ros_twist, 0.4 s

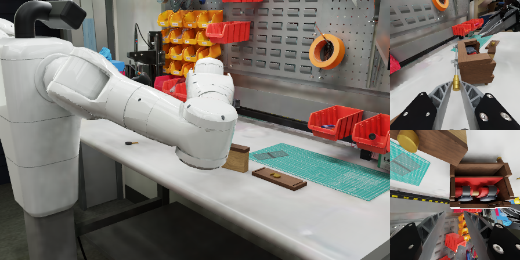R 521 -95 163, 69 53 -49, -61 79 0, 36. L 488 123 126, 60 -63 -50, -78 -60 -17, 14. Camera -434 -978 471, 67 69 -28, 72 -70 0

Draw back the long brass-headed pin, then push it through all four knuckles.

right_twist: {linear: {x: 0.000, y: 0.000, z: 0.000}, angular: {x: 0.00, y: 0.00, z: 0.00}}
right_gripper: {position: 0.036}
left_twist: {linear: {x: 0.008, y: -0.010, z: 0.002}, angular: {x: 0.02, y: 0.02, z: 0.00}}
left_gripper: {position: 0.000}
